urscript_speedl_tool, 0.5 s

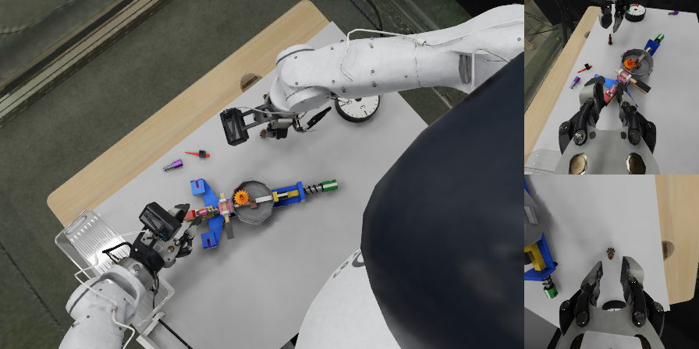R 11 1024 299, -25 97 -7, -29 -1 96, 32. L -142 967 96, 55 43 72, 79 0 -61, 18. Camera 1082, 0 98 18, 100 0 0

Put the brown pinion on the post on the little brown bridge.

speedl(in_tool([0.000, 0.000, 0.037, 0.00, 0.00, 0.00]), a=5) # right
rq_move(186) # right
speedl(in_tool([0.000, 0.000, -0.001, 0.00, 0.00, 0.00]), a=5) # left
rq_move(216) # left
